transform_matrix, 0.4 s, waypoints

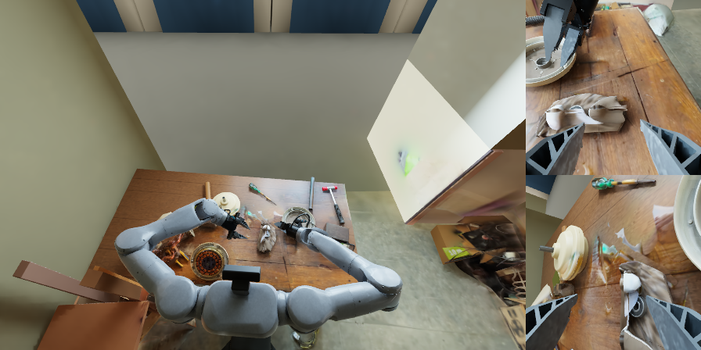R 413 -132 117, 47 67 -57, -6 -62 -79, 60. L 346 35 160, -12 -75 -65, -99 16 0, 49. Camera -95 -62 1204, 62 3 -78, 6 -100 1
right matrix: 0.878 -0.063 0.474 0.413 -0.408 -0.616 0.674 -0.132 0.250 -0.785 -0.566 0.117; gripper: 0.060
left matrix: -0.105 -0.987 -0.124 0.346 -0.644 0.162 -0.747 0.035 0.758 0.001 -0.653 0.160; gripper: 0.049

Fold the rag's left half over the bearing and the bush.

done
